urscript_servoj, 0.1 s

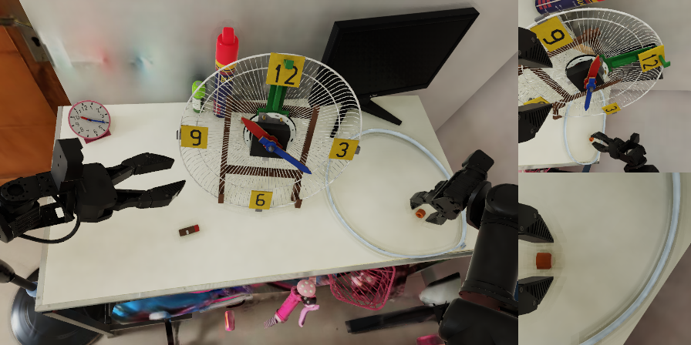R joints -33 -49 -15 -50 -86 70 -57, 441 -651 29, 16 -20 -97, -79 -61 0, 43. L joints -55 61 -56 -118 67 27 -20, 476 16 280, 35 -86 -36, -93 -37 0, 45. Camera 158 -11 893, 44 -20 -87, -15 -98 14
servoj([-0.5728, -0.8476, -0.2562, -0.8758, -1.5069, 1.2240, -0.9967]) # right
rq_move(153) # right
servoj([-0.9651, 1.0713, -0.9736, -2.0541, 1.1625, 0.4650, -0.3501]) # left
rq_move(149) # left

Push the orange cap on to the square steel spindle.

servoj([-0.5819, -0.8639, -0.1958, -0.8467, -1.5020, 1.1977, -0.9551]) # right
rq_move(151) # right
rq_move(148) # left
